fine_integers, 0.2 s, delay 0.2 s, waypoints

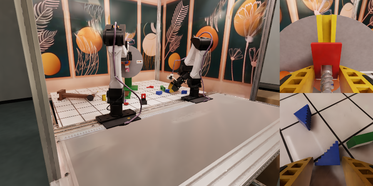R 203 -265 22, 38 60 -70, 85 -53 1, 46. L 401 23 295, 82 -57 1, -57 -82 2, 34. Camera -667 608 328, 80 -54 -26, -55 -83 0
20318,-26460,2197,-22687,-12640,-9560,4556,40091,2345,29526,18685,-5702,18691,3389

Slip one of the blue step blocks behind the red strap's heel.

20319,-26458,2198,-22783,-12618,-9525,2466,40101,2342,29539,18826,-5751,18588,2706
